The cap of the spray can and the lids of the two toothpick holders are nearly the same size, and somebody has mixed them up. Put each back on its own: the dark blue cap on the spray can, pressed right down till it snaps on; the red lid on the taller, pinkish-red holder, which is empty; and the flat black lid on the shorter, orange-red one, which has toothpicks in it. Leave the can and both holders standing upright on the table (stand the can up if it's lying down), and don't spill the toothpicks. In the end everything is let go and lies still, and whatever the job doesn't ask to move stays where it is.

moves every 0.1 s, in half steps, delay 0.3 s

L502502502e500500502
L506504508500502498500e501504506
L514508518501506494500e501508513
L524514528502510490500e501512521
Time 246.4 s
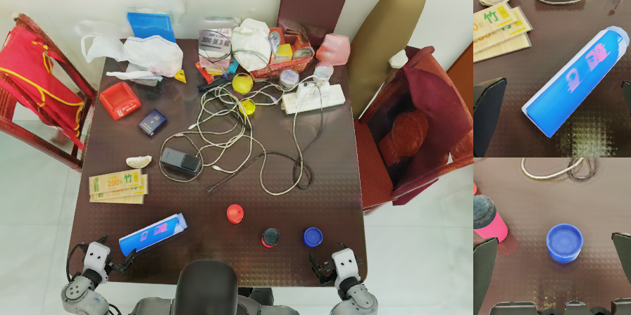C570 R559740270470558576594505534082e556737208 L421743274533557575592498461082e419743214

L535520535501514488500e504516528
L546522541501518488500e505518534
L555526547501520488500e505518540
L566528552501522488500e506520544
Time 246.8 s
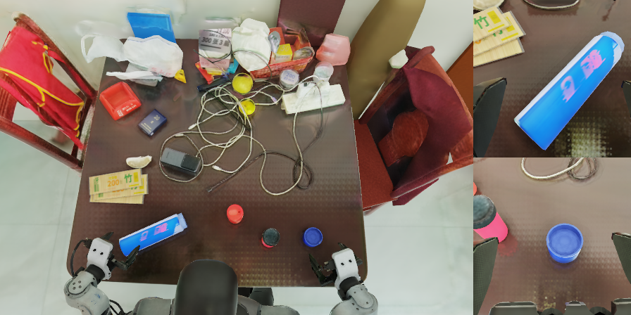C570 R559740270470558576594505534082e556737208 L425745278540555574590493456082e420744217

L580526553501526488500e509520551
L591524553500530490500e510516556
L599522551500532492500e511514560
L609520545499534494500e513512560
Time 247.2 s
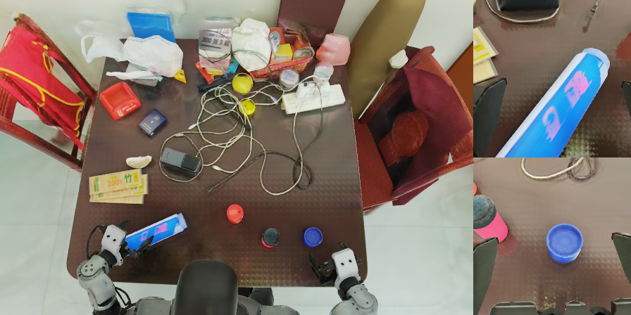C570 R559740270470558576594505534082e556737208 L434748286551551569584488447082e421747224

L616518538501536496500e517508561
L618516531500538500500e519506562
L619516525502538502500e519502562
L615514516503536507500e519498560
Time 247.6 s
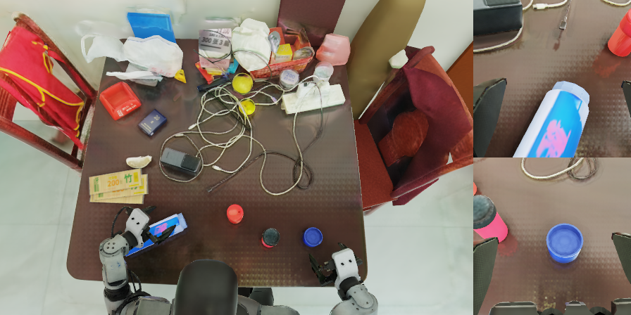C570 R559740270470558576594505534082e556737208 L450752295565548559573484433082e423750234

L611514507504536509500e521496554
L605512499508534512500e521492552
L595512497507530514500e520490548
L584512492507528514500e519490545
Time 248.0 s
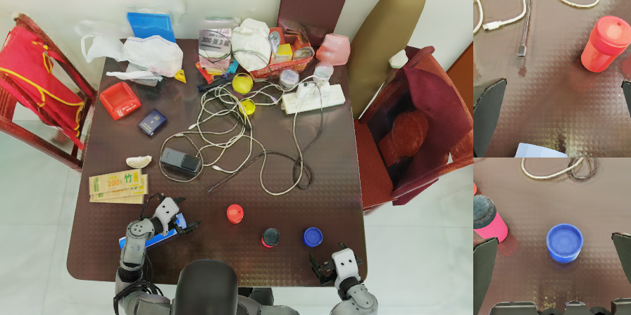C570 R559740270470558576594505534082e556737208 L469754299575549545557486419082e426750245

L572510490508526512500e518488539
L560510489508522512500e515490532
L549506493510518510500e512490527
L538502494508514508500e509492523
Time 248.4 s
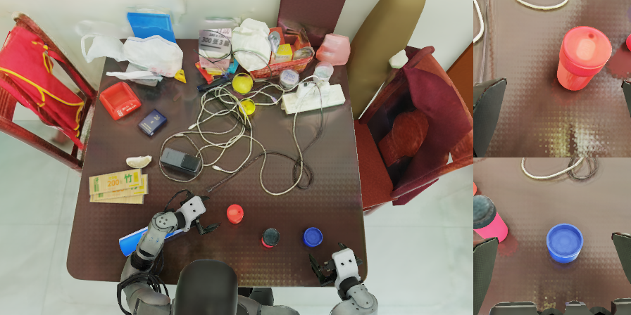C570 R559740270470558576594505534082e556737208 L485758298578555531542493409082e429748254

L525498497507508504500e507494514
L515492499506504501500e504496509
L510488502504502499500
L507486504505502497500
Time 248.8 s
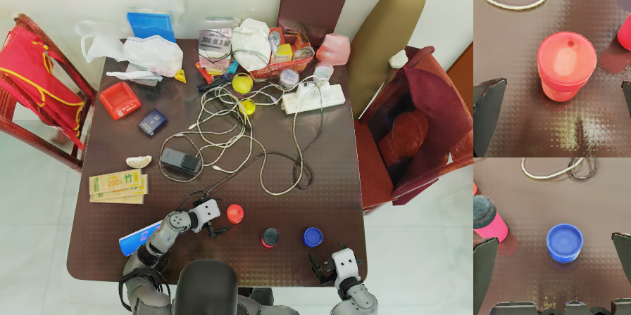C570 R559740270470558576594505534082e556737208 L491760297577559527535497406082e431747257

L505486503507502497500
L505486505507502497500
L503488505
L502492502
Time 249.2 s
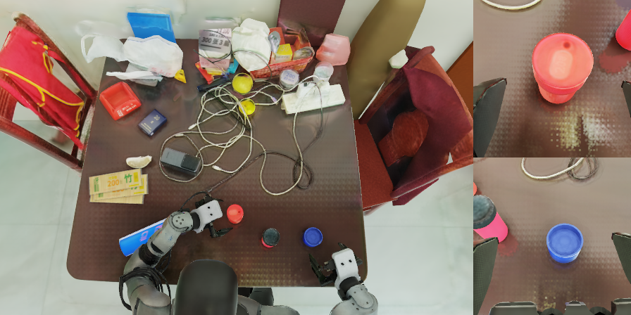C570 R559740270470558576594505534082e556737208 L492760297577559526534497406082e431747257

L502496502
hold
hold
hold
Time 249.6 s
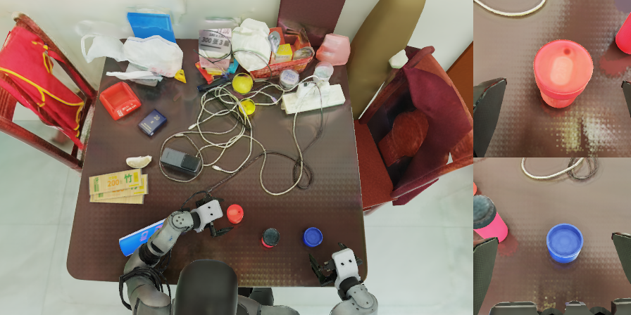C570 R559740270470558576594505534082e556737208 L493759297577558527533499406082e431747258

hold
L507508504
L517516506
L521520509
L521522509
L521522509
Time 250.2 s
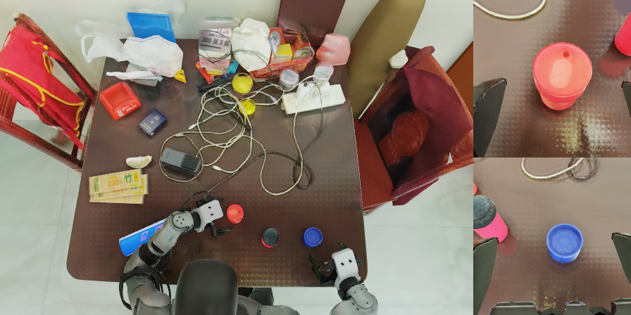C570 R559740270470558576594505534082e556737208 L494759297578557527533499406082e432747258

L523520507
L519518506500500500493
L515516507502500500493
L511512507502500500490
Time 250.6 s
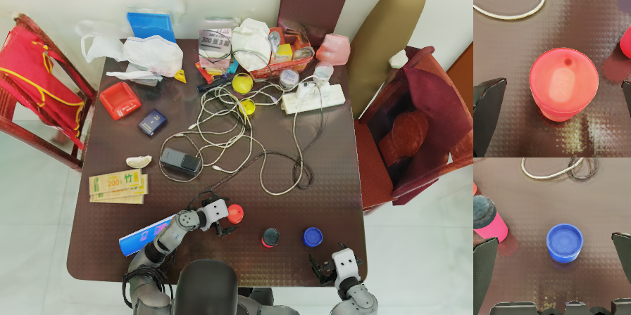C570 R559740270470558576594505534082e556737208 L497763298578557527533499406082e434748258

L510508502500500500494
L506504501500500500491
L504502501500500500493
hold
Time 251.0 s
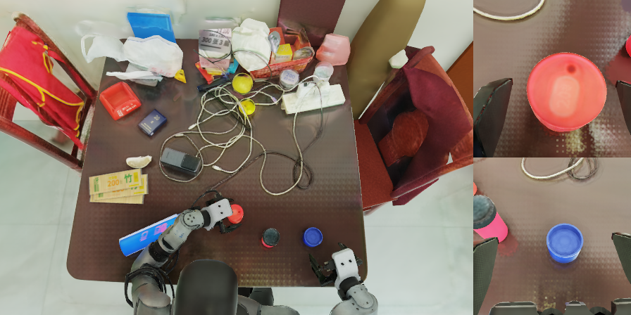C570 R559740270470558576594505534082e556737208 L500765299578557527533499406071e436749258

hold
hold
hold
L502500500500500500460
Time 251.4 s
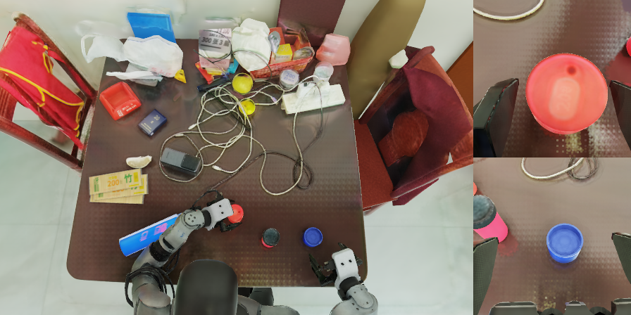C570 R559740270470558576594505534082e556737208 L500765300578557527533499406064e436749258

L500500500500500500460
L500500500500500500460
L500500500500500500460
L500500500500500500460
L500490500
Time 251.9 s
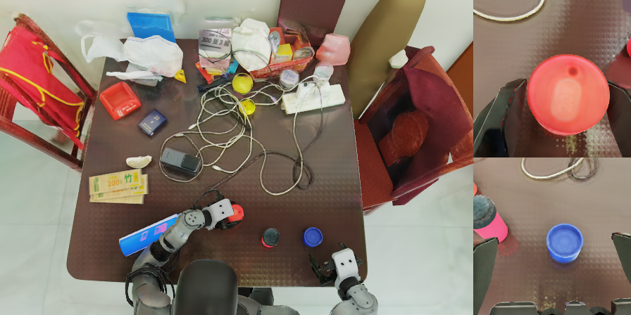C570 R559740270470558576594505534082e556737208 L500765300578557527533499406053e436749259

L500482500
L500472498
L501470496
L501468496
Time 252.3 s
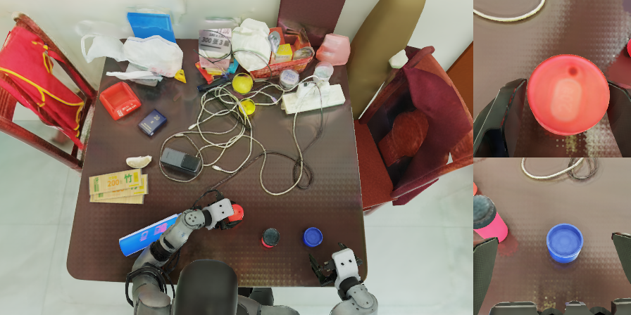C570 R559740270470558576594505534082e556737208 L500765300577557527533500406053e436749259

L500466498
L501464496
L501476496
L501488496
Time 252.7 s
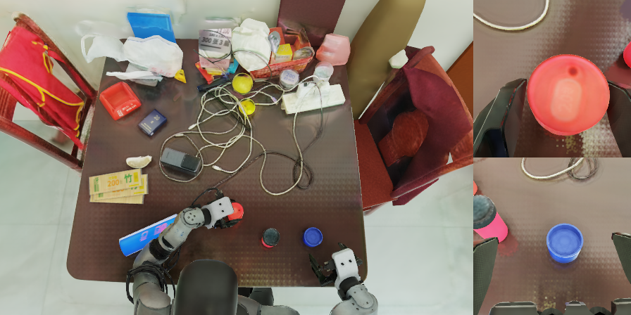C570 R559740270470558576594505534082e556737208 L500760300577557528533501406053e437747261

L501496496
L501496496
L501496496
L501498496
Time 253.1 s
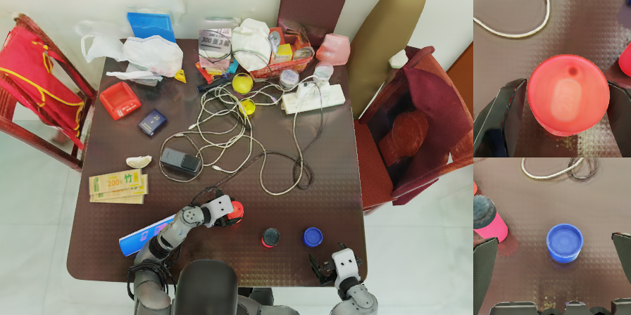C570 R559740270470558576594505534082e556737208 L500757300577558528534500406053e438746263

hold
hold
hold
L483494521503494497490e488496497
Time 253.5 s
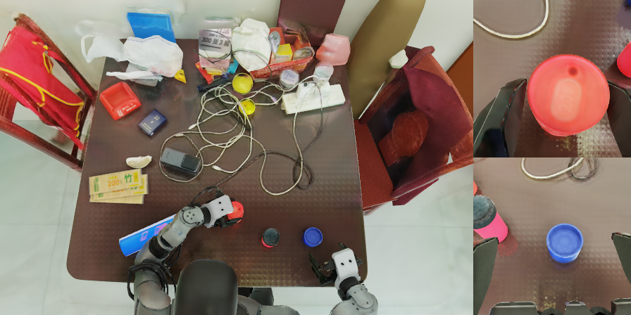C570 R559740270470558576594505534082e556737208 L500756300577557527533500406053e438746263

L440478565510478492490e461486493
L398458600518466486490e438476486
L397454594518468484490e442476485
L441466554513482487490e470486489
L481482520506494493490
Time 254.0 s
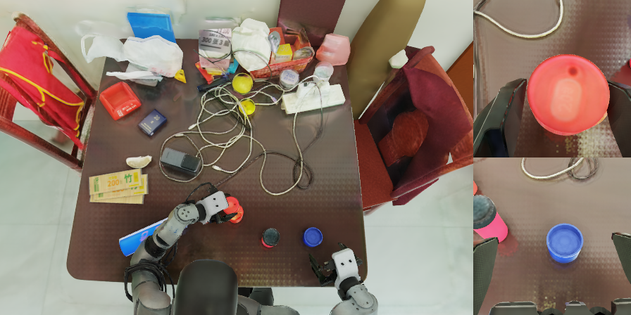C570 R559740270470558576594505534082e556737208 L494754306576555534540502408053e435745263

L497494505
L495500503
L495500503
L495500503
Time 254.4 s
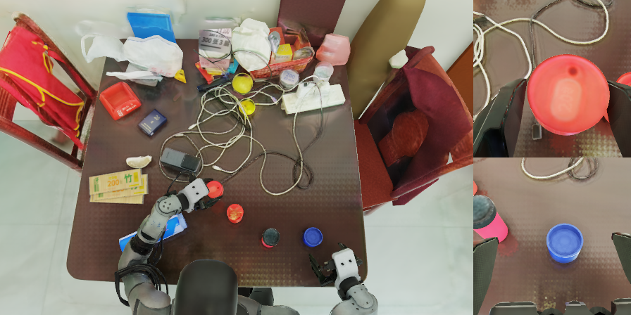C570 R559740270470558576594505534082e556737208 L485749315575547546549506413053e429742261

L497500503
hold
hold
hold
R497502503500496500500e502500500
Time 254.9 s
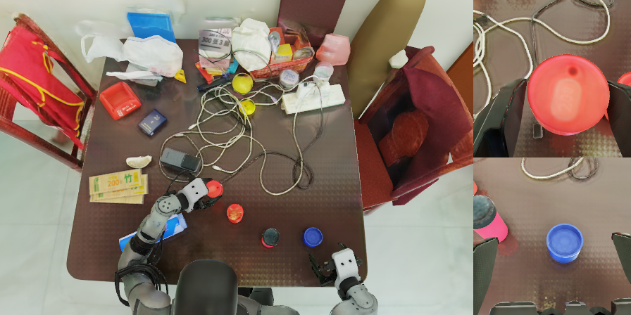C570 R559740270470558576594505534082e556737208 L484749315575547546550506413053e428742261

R487510511499486496500e503496503
R471520520496472491500e509494506
R453530528496456489500e514488509
R437538533496446489500e516486512
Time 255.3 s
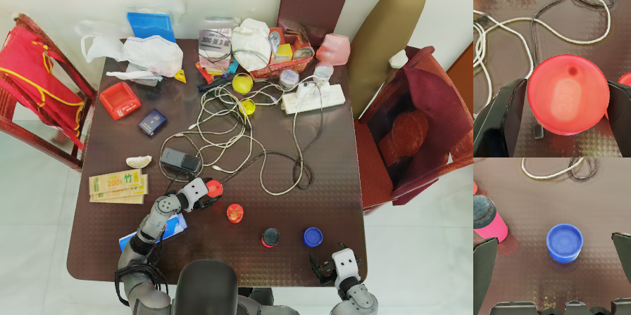C570 R559740270469558575594505535082e556737208 L484749315575547546550506413053e428742261

R423542532499440494500e517486514
R415546524500440498500e517484514
R412544517503444503500e515486514
R414538507506450508500e514486511
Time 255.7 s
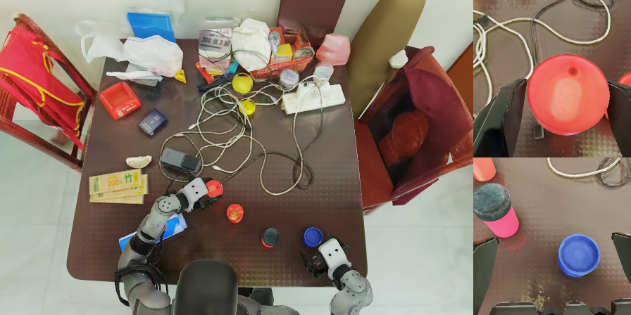C570 R552745275456562564582500557082e558735209 L484749315575547546550506413053e428742261

R424532501506458512500e510488510
R437522496506468512500e508490508
R460514497502480509500e506494508
R478504499503490507500e503498503
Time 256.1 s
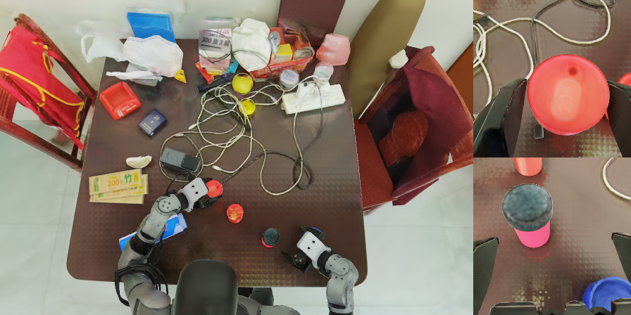C570 R538753278437561548561500580082e561732211 L484749315575547546550506413053e428742261

R492498500
R496494501
R498494502
R498496502
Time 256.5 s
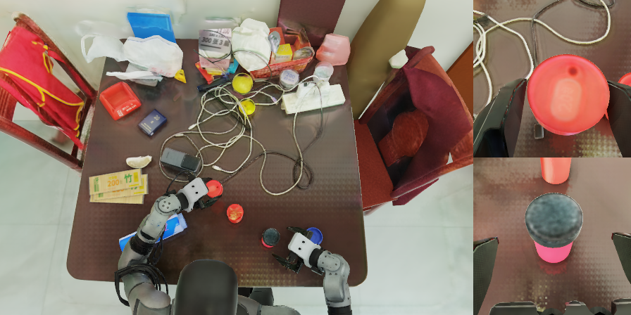C570 R532756278429558541551501586082e562731212 L484749315575547546550506413053e428742261

R498496502
R498496502
hold
R490504506
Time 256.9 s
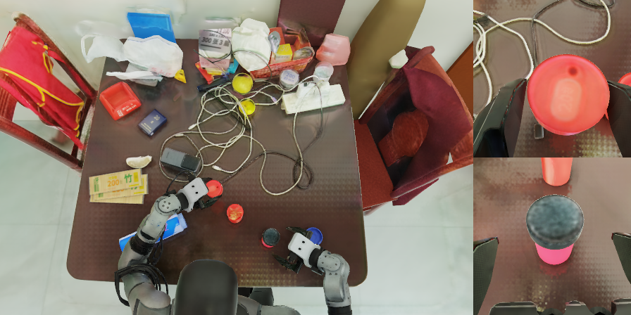C570 R532756278429557541551502586082e562731212 L484749315575547546550506413053e428742261

R483510513
R478516514
R479520512
R477522511
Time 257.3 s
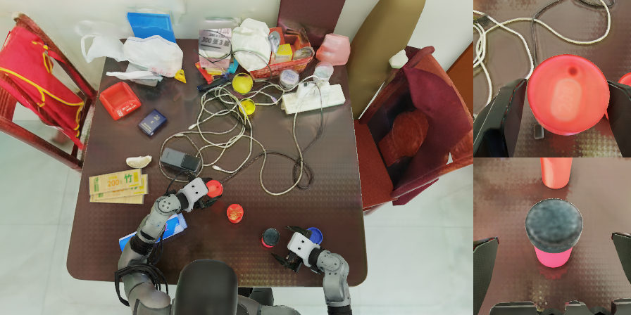C570 R531756279429556542551501586082e562732213 L484749315575547546550506413053e428742261

R477522511
R481520510500502500494
R486516507500502500494
R490512506500500498491
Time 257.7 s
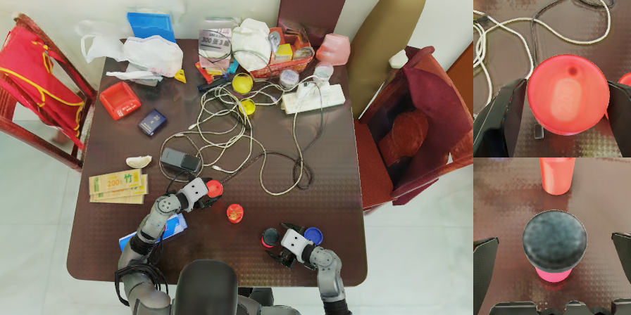C570 R526758281428556541551501586082e562734216 L484749315575547546550506413053e428742261

R493510505498500498494
R495508503498500498491
R500506500498500500493
hold
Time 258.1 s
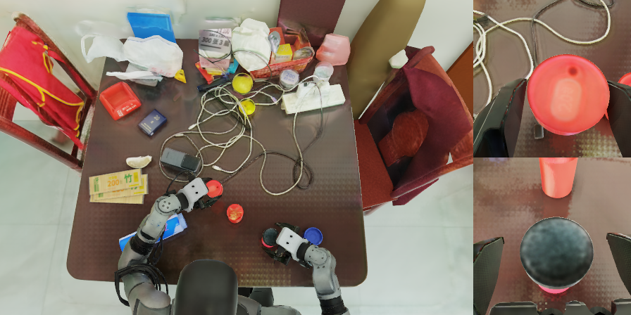C570 R524760282428556542551501586073e561735217 L484749315575547546550506413053e428742261

hold
hold
hold
R500502500500500498460
